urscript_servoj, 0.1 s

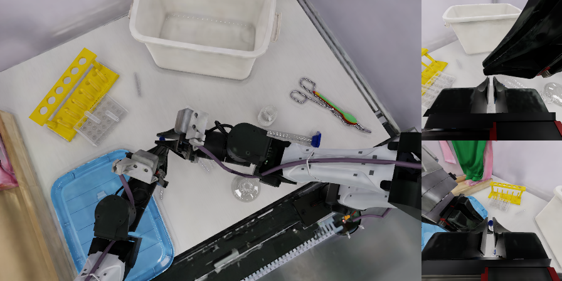R joints 44 87 33 52 -7 0, 305 12 177, 64 77 -2, 77 -64 -1, 11. L joints -40 90 25 59 10 1, 301 17 125, 64 -76 -11, -76 -65 1, 11. Camera 141 -27 741, 19 -9 -98, -47 -88 -1
servoj([0.7619, 1.5191, 0.5760, 0.9125, -0.1163, -0.0016]) # right
rq_move(220) # right
servoj([-0.7006, 1.5737, 0.4420, 1.0222, 0.1693, 0.0199]) # left
rq_move(222) # left

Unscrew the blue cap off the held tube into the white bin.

servoj([0.6371, 1.5506, 0.6189, 0.8885, -0.4601, -0.0197]) # right
rq_move(255) # right
servoj([-0.5749, 1.6091, 0.4886, 0.9955, 0.5023, 0.0602]) # left
rq_move(255) # left
